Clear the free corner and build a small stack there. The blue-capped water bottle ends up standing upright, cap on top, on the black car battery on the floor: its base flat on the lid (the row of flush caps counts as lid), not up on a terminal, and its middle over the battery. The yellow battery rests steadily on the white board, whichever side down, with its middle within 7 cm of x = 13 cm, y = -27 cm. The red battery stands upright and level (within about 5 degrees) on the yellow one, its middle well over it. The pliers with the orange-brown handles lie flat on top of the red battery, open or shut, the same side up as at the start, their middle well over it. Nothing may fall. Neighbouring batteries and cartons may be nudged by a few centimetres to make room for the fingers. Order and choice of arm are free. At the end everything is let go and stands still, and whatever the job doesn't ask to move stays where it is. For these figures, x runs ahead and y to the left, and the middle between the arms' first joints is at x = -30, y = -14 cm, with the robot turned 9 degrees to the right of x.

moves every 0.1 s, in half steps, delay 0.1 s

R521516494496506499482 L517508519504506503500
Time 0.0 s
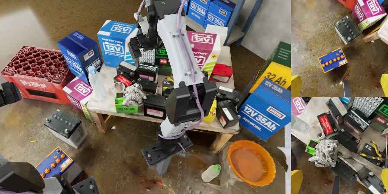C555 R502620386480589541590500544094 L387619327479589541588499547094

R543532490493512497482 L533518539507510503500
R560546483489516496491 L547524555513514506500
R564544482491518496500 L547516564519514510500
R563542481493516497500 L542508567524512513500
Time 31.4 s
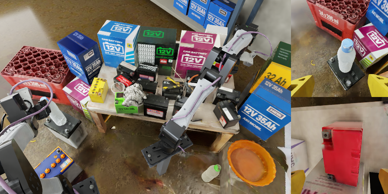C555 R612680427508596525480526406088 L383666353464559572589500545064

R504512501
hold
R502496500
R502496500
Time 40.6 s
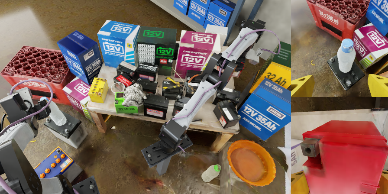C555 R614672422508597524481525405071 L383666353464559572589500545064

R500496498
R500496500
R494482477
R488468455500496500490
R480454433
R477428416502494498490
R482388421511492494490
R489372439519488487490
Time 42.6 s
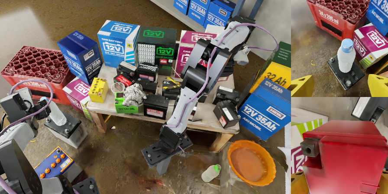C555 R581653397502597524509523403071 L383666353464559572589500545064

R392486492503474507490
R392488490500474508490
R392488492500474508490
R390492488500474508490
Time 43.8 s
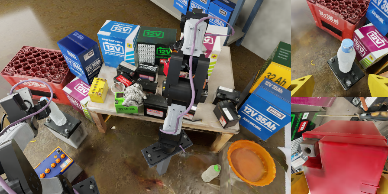C555 R537647398492596526547526416071 L383666353464559572589500545064

R402508478491480506490
R404508478491480504490
R406510480489480504490
R410510481489480502490
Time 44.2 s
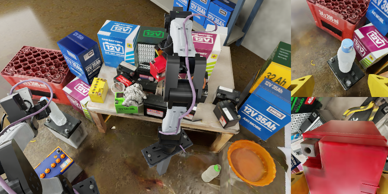C555 R521646398488596524558527423071 L383666353464559572589500545064

R411508485491480502490
R412508490492480500490
R413510496492478500490
R412510504492478500490
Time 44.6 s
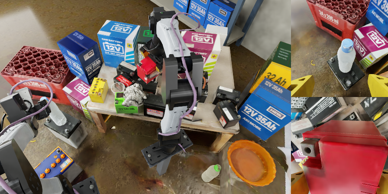C555 R506646396484596521568526431071 L383666353464559572589500545064

R411512510492476500490
R410512514492476499490
R410512512494476499490
R410512512494476499490
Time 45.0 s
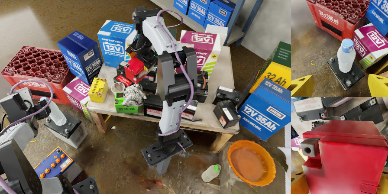C555 R492647397482597518577525442071 L383666353464559572589500545064

R411512510494476499490
R411514510494474499490
R411514508494474499490
R411514506492474499490
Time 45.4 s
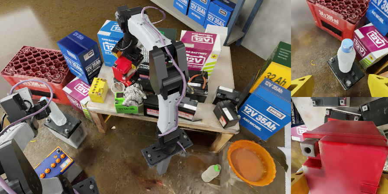C555 R477647400479597515585526453071 L383666353464559572589500545064

R410512504493472497490
R410512502493470497490
R411512500493470497490
R411514496493468497490
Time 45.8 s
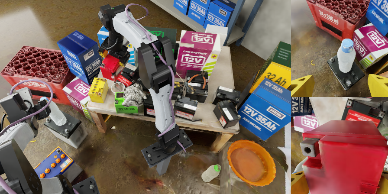C555 R462648403478597513590525465071 L383666353464559572589500545064

R416522494491470496490
R418528491491470496490
R427546488491474496490
R435560486489476496490
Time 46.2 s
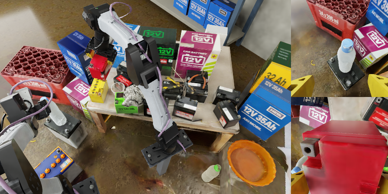C555 R448650405477597511594525478071 L383666353464559572589500545064

R452578483488482498490
R464584487490488498490
R478564490494492501490
R481564490494496501490
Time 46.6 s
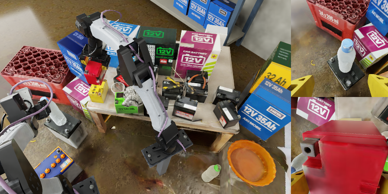C555 R441660404478597507596523485071 L383666353464559572589500545064

R484564489494496501490
R484566489494496501490
R486552485492496499490
R489546484492496499490
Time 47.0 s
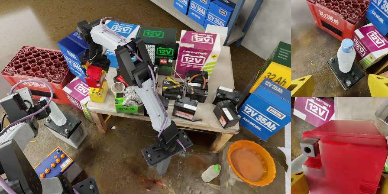C555 R440667405477597507596523486071 L383666353464559572589500545064

R488542486494496501490
R491544484494498501490
R495540483492498499490
R497536481490498498490
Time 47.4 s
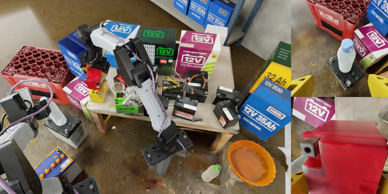C555 R439671405477597507596524486071 L383666353464559572589500545064

R495532481492498499490
R495538481492498499490
R498542479490498498490
R500536480490498498490
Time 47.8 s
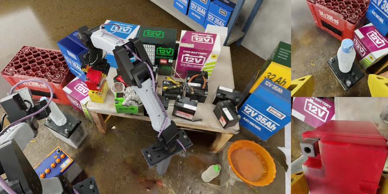C555 R438673406476597508596524486071 L383666353464559572589500545064

R499528482490498498490
R497524481492498499490
R497522481492498499490
R497524481490498498490
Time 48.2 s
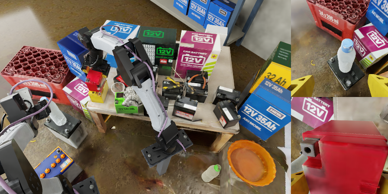C555 R438674405477597508596524486071 L383666353464559572589500545064

R500524480490498498490
R500522480490498498490
R499518482492498499490
R501516484493498497490
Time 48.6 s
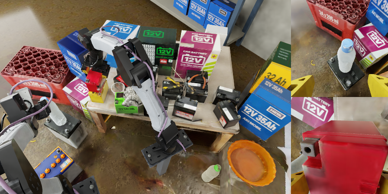C555 R438675405476597507596525486071 L383666353464559572589500545064

R503516484493498497490
R503516486493498497490
R502514488494498497490
R504512491495500495490
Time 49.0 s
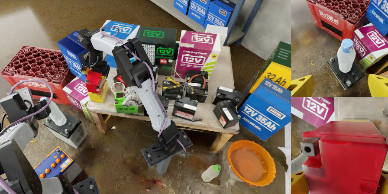C555 R438675404476597506596525486071 L383666353464559572589500545064

R506512491495500495490
R505512493
R505512493
R505510493
R505510493
R505510493
R505510493
R505510493
R505510493
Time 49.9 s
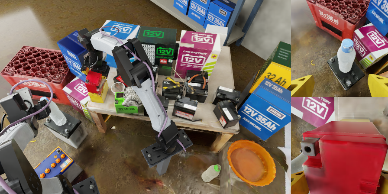C555 R438675404476597506596525486071 L383666353464559572589500545064

R505510493
R505510493
R505508493
R505508493
R503508494
R503508496
R503508496
R503508496
R503508496
R503508496
R503508496
R503508496
R503506496
R503506496
R503506496
R503506496498500500521
R503506496498500500521
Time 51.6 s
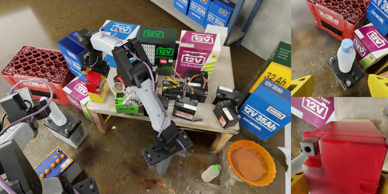C555 R438675404476597505596525487072 L383666353464559572589500545064

R503506496498500500519
R508500514506502499500
R513492529510506500500
R509490528512506500500
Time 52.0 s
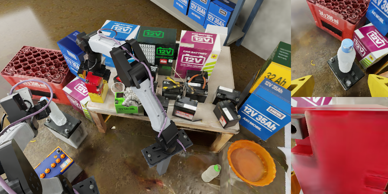C555 R437678399477597499597523488091 L383666353464559572589500545064

R505488525512504502500
R506488523510504502500
R503486517508502501500
R500484510506500501500
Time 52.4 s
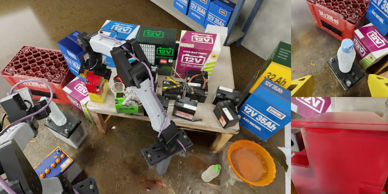C555 R438678402477597501596523487091 L383666353464559572589500545064

R502462502
R506440499
R511418498
R515402497
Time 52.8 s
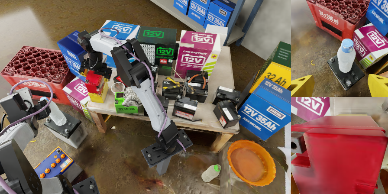C555 R438676402478597502597522486091 L383666353464559572589500545064

R525402495502500502500
R534410490502500500500
R557434486503506494500
R574452487506510491500
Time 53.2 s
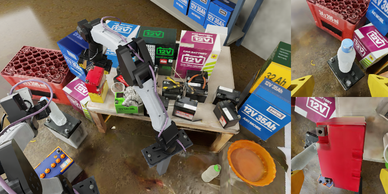C555 R441663403476597506596525485091 L383666353464559572589500545064

R590472488510514490500
R597486492510516488500
R596496500515518486500
R588496508516520489500
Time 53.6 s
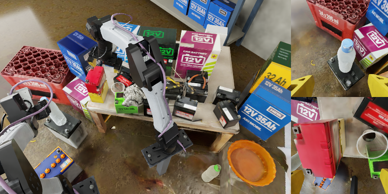C555 R455659401482598511596520479091 L383666353464559572589500545064

R586496510518520489500
R588494510518520489500
R588494510519522487500
R590492511519522487500
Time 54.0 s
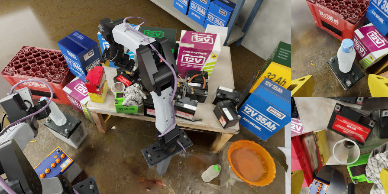C555 R470659401490598519594515470091 L383666353464559572589500545064

R590494511519522487500
R590496509517522487500
R592496509517522485500
R590496509517522485500
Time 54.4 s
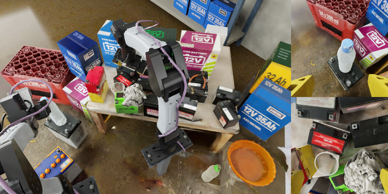C555 R485659401499596527591512460091 L383666353464559572589500545064

R592498507515522485500
R592498507515520485500
R592496507515520483500
R592496507513520482500
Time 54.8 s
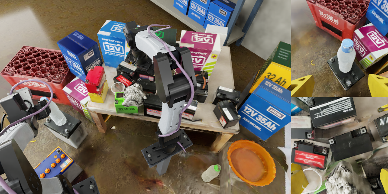C555 R500659401509594532586509450091 L383666353464559572589500545064

R592498507513518482500
R592502507512518482500
R593506505510516481500
R590506507510516481500
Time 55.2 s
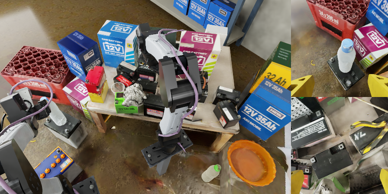C555 R515660401521591535580506440091 L383666353464559572589500545064

R590508507509514483478
R590510507509512483478
R590514507509510485488
R588516508509508485500
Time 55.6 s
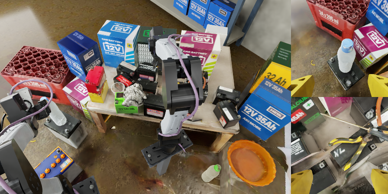C555 R529662401530589535573502432070 L383666353464559572589500545064

R586518510509506485500
R581518513508504487500
R554510514508500489500
R548508515508500491500
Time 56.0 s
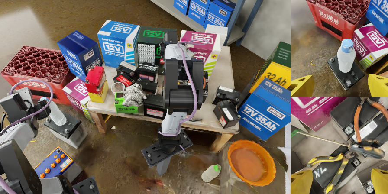C555 R543666400537586534568500427070 L383666353464559572589500545064

R544510514506500491500
R545514510503500493500
R539514507501500494500
R531516510
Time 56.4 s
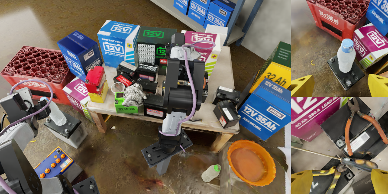C555 R551667401541584536566500425070 L383666353464559572589500545064

R523518508501498496500
R521522508
R517522505
R517520507498498498500
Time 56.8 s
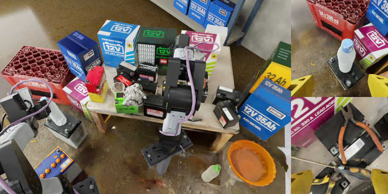C555 R555668401543582537565500424070 L383666353464559572589500545064

R515518509
R513520506
R509518506
R503518505
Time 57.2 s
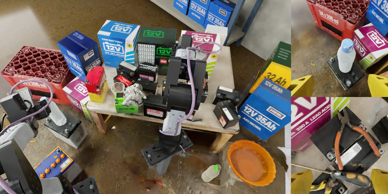C555 R558669401544582537565499424070 L383666353464559572589500545064

R499516506
R497518506
R497518506
R497518506
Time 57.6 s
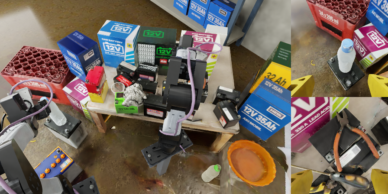C555 R558669402545581537565499424070 L383666353464559572589500545064

R497514504
R498506502
hold
hold
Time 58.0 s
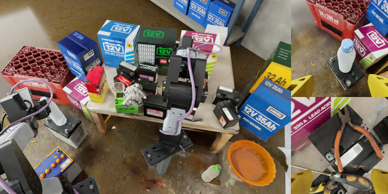C555 R558671402543582537566499425070 L383666353464559572589500545064

hold
hold
hold
R506518509500500500468
R513536519500500500468
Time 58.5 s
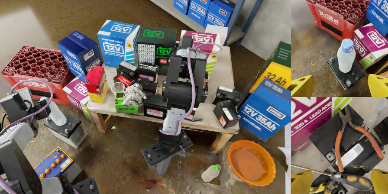C555 R558671402543582537566499425062 L383666353464559572589500545064

R518550526500500500483
R517548528
R513530527
R511518527506496499500
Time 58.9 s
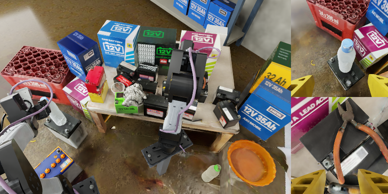C555 R560679404543584534566497425038 L383666353464559572589500545064

R510514522506496499500
R507512516
R506514513
R506512511
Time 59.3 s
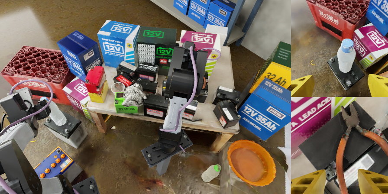C555 R562681407543583537567499425038 L383666353464559572589500545064

R508514512
R508514510
R508514512
R508514512
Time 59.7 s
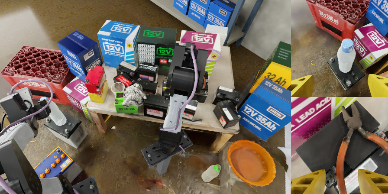C555 R563684408542583537567499426038 L383666353464559572589500545064

R506510509
R504510509
R504510509
R504510509
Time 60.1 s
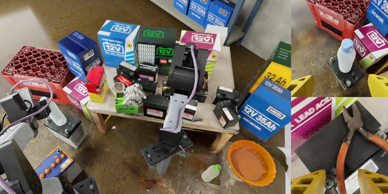C555 R563684408542583537567499426038 L383666353464559572589500545064

R504510509
R504510509
R504508509
R504510509
R504510509
R504510509
R504510509
R504510509
R504510509
R504510509
R506510509502502500461
R506510511502502500461
R505508507500502500484
R503506507498500500491
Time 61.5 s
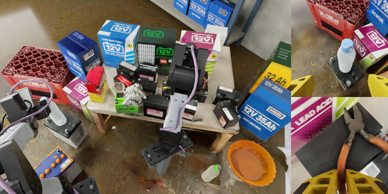C555 R564684409543582538567499426009 L383666353464559572589500545064

R503506507500500500491
R503506507500500500491
R503492507
R503478507
R503462507
R503448507
R502426509
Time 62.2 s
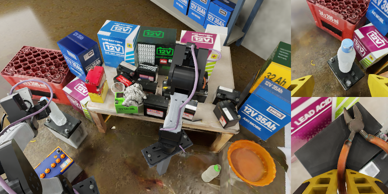C555 R564684409542583536567499426009 L383666353464559572589500545064

R502406509
R502396509507502497491
R503394507507502495491
R501416504507502497491
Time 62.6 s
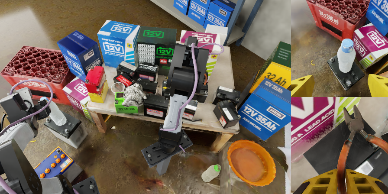C555 R564677410541584535567498426009 L383666353464559572589500545064

R500442500
R501456496
R500458500507500497491
R501456504509500496491
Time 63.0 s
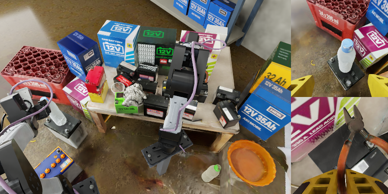C555 R564674409541585534567497426009 L383666353464559572589500545064

R503454507509502496491
R504458509509502496491
R504468509507500495491
R503484505
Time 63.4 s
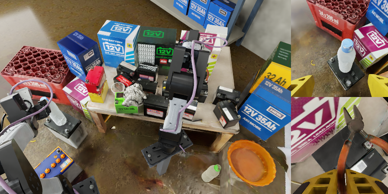C555 R564669410541583536567499426009 L383666353464559572589500545064

hold
R502502498
R502502498
hold
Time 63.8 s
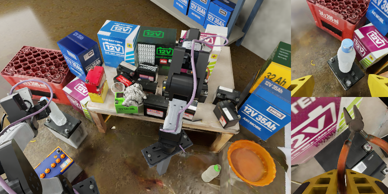C555 R564668410542583537567499426009 L383666353464559572589500545064

hold
hold
hold
hold
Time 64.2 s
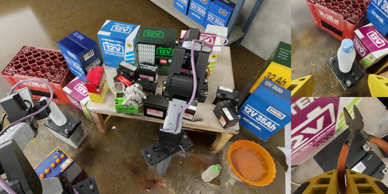C555 R564668410543583537567499426009 L383666353464559572589500545064

R488484490
R475464479
R455450471
R438442470
R426454474500496500491
R421472475498496502491
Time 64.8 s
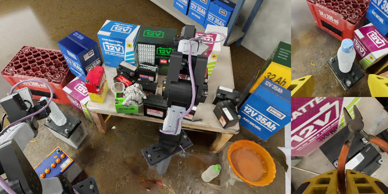C555 R558660407543582539568499427009 L383666353464559572589500545064

R419490479498496502491
R416500480496496501491
R418504483496498501491
R418508481496498501491
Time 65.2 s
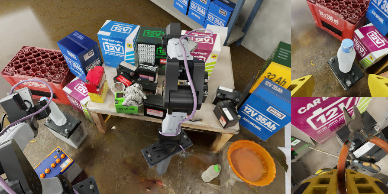C555 R543657406540582542572499431009 L383666353464559572589500545064

R420506481496500501491
R422504481498500500491
R422502483498500500491
R423500486498500498491
